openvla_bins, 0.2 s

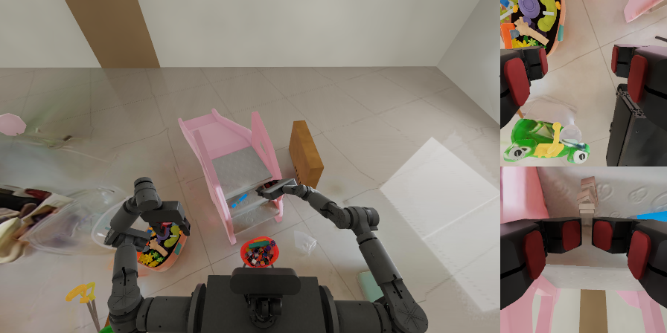R 92 139 1462, -34 5 94, -84 43 -33, 3. L -394 345 1147, 0 62 78, 100 1 -1, 106. Camera 1623, -1 -63 -77

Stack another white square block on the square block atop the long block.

129 124 125 128 128 128 1 128 128 128 128 128 128 255
